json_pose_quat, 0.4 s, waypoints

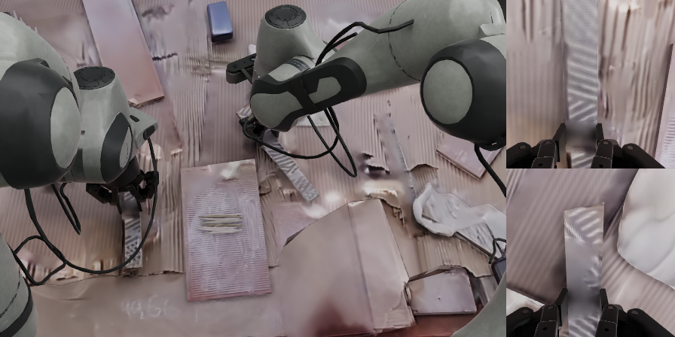R 612 -19 65, 10 6 -99, 48 -88 0, 38. L 446 266 61, -1 -1 -100, 8 -100 0, 35. Camera -190 50 1018, 60 -3 -80, -5 -100 0
{"right": {"position": [0.612, -0.019, 0.065], "rotation": [0.017, -0.967, -0.248, -0.058], "gripper": 0.038}, "left": {"position": [0.446, 0.266, 0.061], "rotation": [0.002, 0.999, 0.041, -0.004], "gripper": 0.035}}

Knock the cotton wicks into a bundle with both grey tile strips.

{"right": {"position": [0.613, -0.018, 0.048], "rotation": [0.021, -0.965, -0.256, -0.058], "gripper": 0.000}, "left": {"position": [0.464, 0.278, 0.041], "rotation": [0.002, 0.999, 0.040, -0.004], "gripper": 0.000}}
